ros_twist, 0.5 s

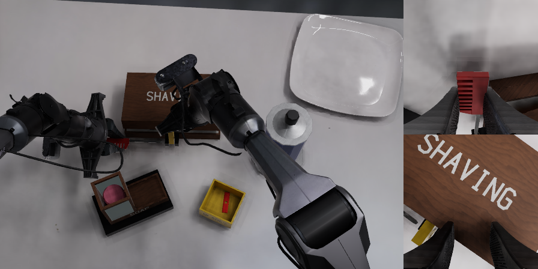R 425 21 88, 28 22 -94, 61 -79 0, 32. L 372 169 32, 18 -43 -89, 98 3 18, 22. Camera 8 -37 985, 38 3 -92, 8 -100 0

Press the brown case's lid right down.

right_twist: {linear: {x: -0.001, y: -0.001, z: -0.015}, angular: {x: 0.00, y: 0.00, z: 0.00}}
right_gripper: {position: 0.032}
left_twist: {linear: {x: 0.001, y: 0.000, z: 0.000}, angular: {x: 0.00, y: 0.00, z: 0.00}}
left_gripper: {position: 0.000}
